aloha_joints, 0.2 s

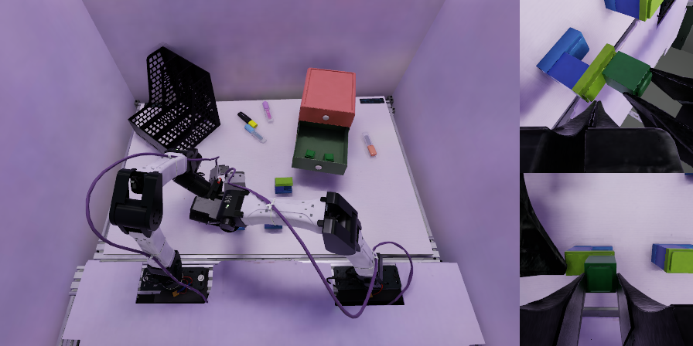R joints 77 120 106 -66 37 73, 173 99 112, 62 0 -78, 0 -100 1, 31. L joints -9 100 59 -65 52 18, 186 146 86, -28 -75 -60, -18 -57 80, 0. Camera -185 8 952, 52 2 -86, 0 -100 -2
[-0.163, 1.748, 1.035, -1.128, 0.912, 0.308, 0.00, 1.335, 2.087, 1.849, -1.157, 0.654, 1.275, 0.37]

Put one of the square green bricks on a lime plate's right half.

[-0.161, 1.742, 1.039, -1.136, 0.940, 0.310, 0.00, 1.337, 2.087, 1.844, -1.144, 0.656, 1.276, 0.21]
